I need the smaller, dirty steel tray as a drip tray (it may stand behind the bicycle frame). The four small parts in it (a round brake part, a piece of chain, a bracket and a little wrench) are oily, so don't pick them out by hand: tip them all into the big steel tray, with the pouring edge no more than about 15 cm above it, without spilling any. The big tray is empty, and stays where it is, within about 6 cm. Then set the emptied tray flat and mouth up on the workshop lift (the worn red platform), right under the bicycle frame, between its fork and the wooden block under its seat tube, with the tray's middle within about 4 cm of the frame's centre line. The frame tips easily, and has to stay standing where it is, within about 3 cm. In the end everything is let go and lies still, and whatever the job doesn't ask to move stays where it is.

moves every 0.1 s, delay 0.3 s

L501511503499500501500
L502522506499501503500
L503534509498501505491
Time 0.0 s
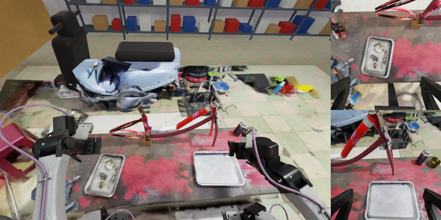C549 R590651339492554584600502508090 L419655324499590543600497506090

L503536512500501507491
L502533514503500507494
L500532516505500508493
L500532516505499508493
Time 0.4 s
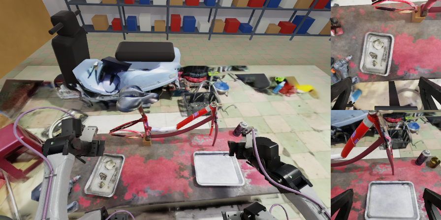C549 R590651339492554584600502508090 L421665325500593537600499504084

L500533517505500508500
L499519515506499506500
L499520515506499507494
L500524516506499507494
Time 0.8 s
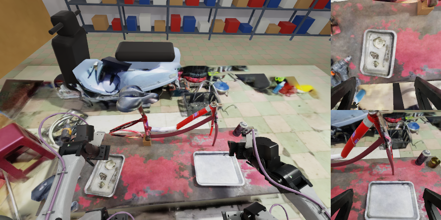C549 R590651339492554584600502508090 L422679327495594535600505500075

L502535514504499507500
L500525511503498506500
L500525513504498506493
L501527514505499507493
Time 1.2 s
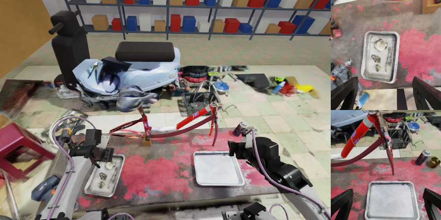C549 R590651339492554584600502508090 L423689329490593536599511499070

L502538512504499507500
L501528510503499506500
L500526512504498506493
L501526514506499506493
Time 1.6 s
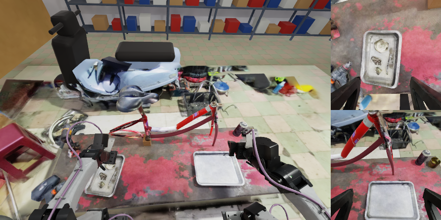C549 R590651339492554584600502508090 L425700330486592536599517497063

L503536511505499507500
L501528507503499506500
L501526509505499506493
L502526511507499507493
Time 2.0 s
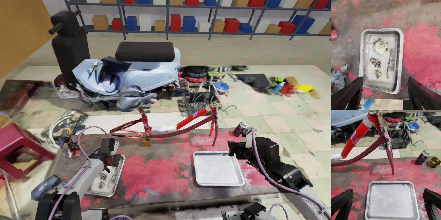C549 R590651339492554584600502508090 L426711331481592536597522495057

L504536508506499507500
L502528506504499506500
L501525507506499506500
L502525509508499506500
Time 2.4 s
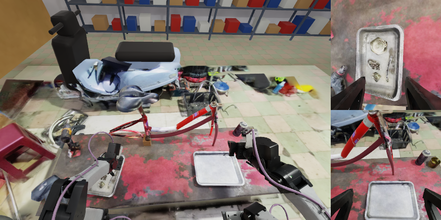C549 R590651339492554584600502508090 L427723331477591536596527493051

L504535505507500507500
L504540501506500508500
L503534503507499507500
L502526507509499506500
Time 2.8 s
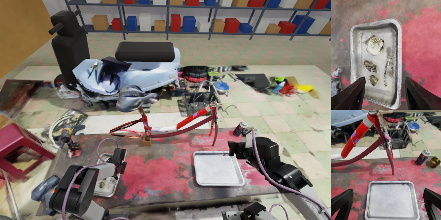C549 R590651339492554584600502508090 L429734330473589536594533490051

L501516509510498505500
L500512508509498504500
L500510505508499504500
L499510503506499503500
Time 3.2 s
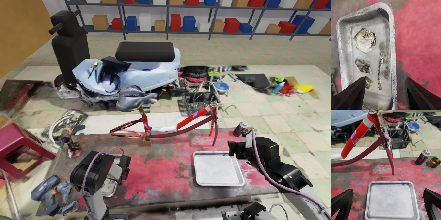C549 R590651339492554584600502508090 L430748327468588536591539487051

L499509501505499503500
L499507501504498503500
L499507500504498503500
L499507499503498503500
